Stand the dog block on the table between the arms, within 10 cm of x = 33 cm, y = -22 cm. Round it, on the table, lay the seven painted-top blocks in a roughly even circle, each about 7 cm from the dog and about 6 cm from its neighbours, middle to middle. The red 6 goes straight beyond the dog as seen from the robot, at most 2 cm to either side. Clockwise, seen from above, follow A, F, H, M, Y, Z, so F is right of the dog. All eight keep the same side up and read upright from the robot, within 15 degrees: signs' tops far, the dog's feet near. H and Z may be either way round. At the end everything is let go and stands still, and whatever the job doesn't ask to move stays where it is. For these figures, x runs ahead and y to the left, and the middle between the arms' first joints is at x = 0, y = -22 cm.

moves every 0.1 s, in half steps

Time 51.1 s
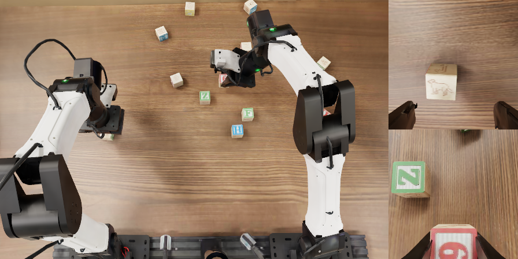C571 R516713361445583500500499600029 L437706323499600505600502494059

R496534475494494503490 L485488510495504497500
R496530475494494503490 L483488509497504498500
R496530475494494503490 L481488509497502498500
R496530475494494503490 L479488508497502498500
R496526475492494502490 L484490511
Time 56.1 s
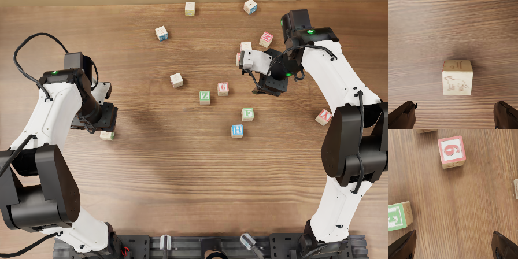C571 R540701353462592511517495598059 L433705324500600500600500492059

R572516468495510485500
R572516468493510484500
R577518464491510483500
R585520462492512482500
R592518461490516478500
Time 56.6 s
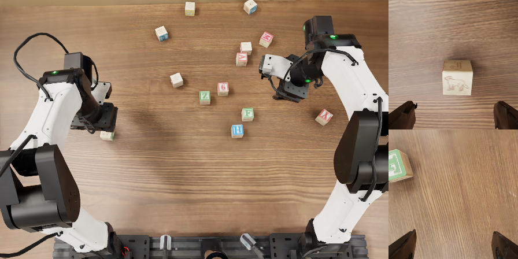C571 R554702349472595512526496597059 L433705324500600500600500492059

R592518459488518477500
R569516466491512481500
R564518466489514480500
R565518464487516479500
R569518462484522476500
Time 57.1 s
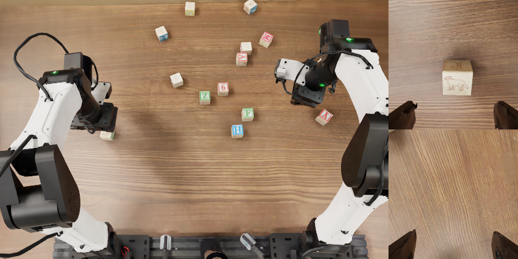C571 R567703346484598510533496594059 L433705324500600500600500492059

R570516464484526476500
R563514467483526474500
R558514472483528474500
R553512478483528474500
R551512484485528475500
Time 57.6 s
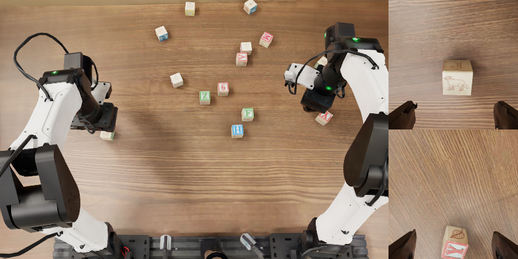C571 R576703341499600501546499589059 L433705324500600500600500492059

R550512490485528475500
R548520489482530475500
R545524487479528476500
R542524488481526477500
R538522490483522481500
